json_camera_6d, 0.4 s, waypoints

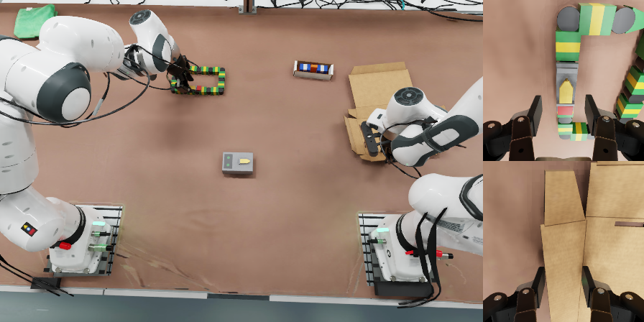R 530 -20 1149, 23 45 87, -10 -87 48, 44. L -200 -296 1218, 26 34 91, 3 -94 34, 50. Camera 1094, -1 -35 -94
{"right": {"position": [0.530, -0.020, 1.149], "rotation": [-0.969, 0.193, 0.153, -0.099, -0.873, 0.477], "gripper": 0.044}, "left": {"position": [-0.200, -0.296, 1.218], "rotation": [-0.966, 0.061, 0.252, 0.030, -0.939, 0.342], "gripper": 0.050}}

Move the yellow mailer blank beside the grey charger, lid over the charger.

{"right": {"position": [0.531, -0.021, 1.147], "rotation": [-0.967, 0.196, 0.161, -0.098, -0.873, 0.478], "gripper": 0.000}, "left": {"position": [-0.200, -0.296, 1.218], "rotation": [-0.966, 0.061, 0.252, 0.030, -0.939, 0.342], "gripper": 0.050}}
